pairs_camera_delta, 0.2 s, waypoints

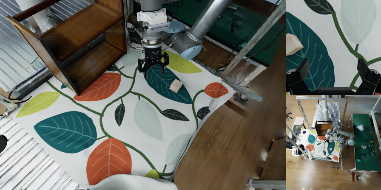R 55 -96 754, 8 74 67, -93 29 -21, 87. Camera 756, 5 -48 -87

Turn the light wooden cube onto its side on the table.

position x=+49 y=-6 z=+24 rotation rx=-4.7 ry=-4.9 rz=-14.1
